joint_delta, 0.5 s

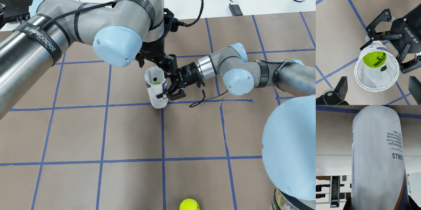R joints 90 -57 102 -112 -23 65, 557 14 130, -17 92 -34, -98 -18 0, 73. L joints -112 -113 -78 -79 91 8, 556 10 245, 0 0 -100, -49 -87 0, 87. Camera 187 -29 799, 41 5 -91, -2 -100 -6

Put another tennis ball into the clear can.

R499501502502497499460 L499504510489500499501
